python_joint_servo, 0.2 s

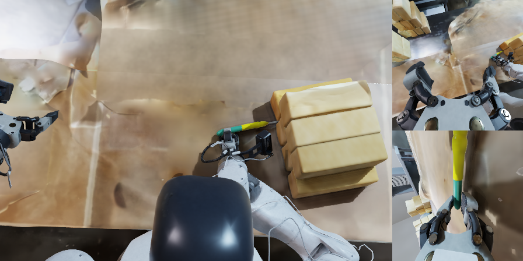R joints -66 -61 36 -114 60 37 -65, 436 -85 24, 78 4 -63, -61 -21 -77, 17. L joints 10 17 -66 -121 -27 11 -70, 355 354 507, 80 -20 -57, -25 -97 -1, 120. Camera 68 -7 1458, 25 1 -97, 5 -100 0
right.servo_j([-1.153, -1.063, 0.622, -1.989, 1.040, 0.643, -1.127])
right.gripper.move(0.017)
left.servo_j([0.179, 0.298, -1.144, -2.116, -0.479, 0.195, -1.224])
left.gripper.move(0.120)

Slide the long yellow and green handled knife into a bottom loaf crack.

right.servo_j([-1.155, -1.045, 0.631, -1.996, 1.045, 0.640, -1.116])
right.gripper.move(0.000)
